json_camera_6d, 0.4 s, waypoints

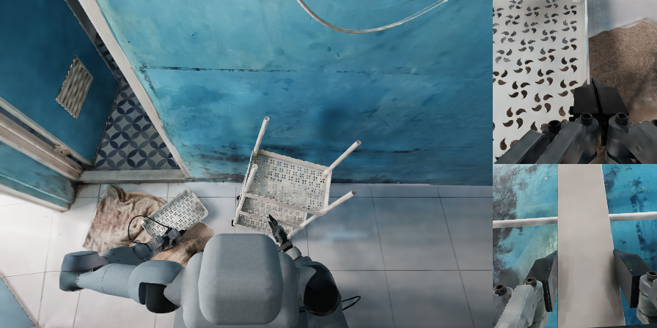R 105 246 1255, -50 -80 32, 10 -42 -90, 44. L -326 359 1488, 53 -18 83, 64 72 -25, 2. Camera 1574, 1 -37 -93
{"right": {"position": [0.105, 0.246, 1.255], "rotation": [-0.860, 0.418, -0.292, 0.099, -0.424, -0.900], "gripper": 0.044}, "left": {"position": [-0.326, 0.359, 1.488], "rotation": [0.551, -0.667, -0.502, 0.643, 0.723, -0.254], "gripper": 0.002}}

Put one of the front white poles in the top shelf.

{"right": {"position": [0.105, 0.246, 1.255], "rotation": [-0.860, 0.418, -0.292, 0.099, -0.425, -0.900], "gripper": 0.000}, "left": {"position": [-0.326, 0.364, 1.493], "rotation": [0.552, -0.669, -0.497, 0.644, 0.721, -0.256], "gripper": 0.025}}
